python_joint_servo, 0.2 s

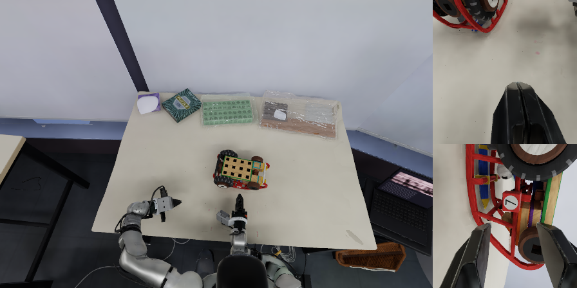R joints -29 -4 66 -3 -88 76 31, 323 -22 80, 97 -2 -22, 22 0 98, 40. L joints -83 84 -124 31 -84 -48 -64, 291 223 111, 32 -78 -54, -95 -24 -22, 0. Camera 71 60 1021, 48 2 -88, 4 -100 0
right.servo_j([-0.513, -0.077, 1.150, -0.060, -1.530, 1.319, 0.534])
right.gripper.move(0.040)
left.servo_j([-1.455, 1.475, -2.160, 0.533, -1.458, -0.842, -1.118])
left.gripper.move(0.000)

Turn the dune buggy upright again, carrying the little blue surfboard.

right.servo_j([-0.457, -0.269, 1.099, -0.242, -1.465, 1.271, 0.510])
left.servo_j([-1.594, 1.574, -2.227, 0.235, -1.090, -0.789, -0.667])
left.gripper.move(0.040)
